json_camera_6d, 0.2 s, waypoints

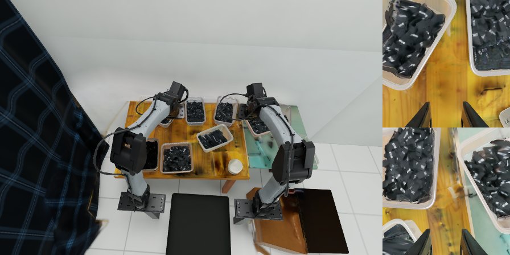R 264 -61 977, -1 9 100, 98 19 0, 26. L -78 -64 986, 4 12 99, 100 -2 -4, 27. Camera 969, 1 -52 -86
{"right": {"position": [0.264, -0.061, 0.977], "rotation": [0.190, -0.978, 0.089, 0.982, 0.190, -0.004], "gripper": 0.026}, "left": {"position": [-0.078, -0.064, 0.986], "rotation": [-0.015, -0.993, 0.120, 0.999, -0.020, -0.041], "gripper": 0.027}}

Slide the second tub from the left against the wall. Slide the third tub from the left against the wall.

{"right": {"position": [0.248, -0.075, 1.017], "rotation": [0.266, -0.963, 0.049, 0.964, 0.266, -0.020], "gripper": 0.026}, "left": {"position": [-0.043, -0.083, 1.023], "rotation": [-0.079, -0.995, 0.055, 0.995, -0.082, -0.049], "gripper": 0.026}}
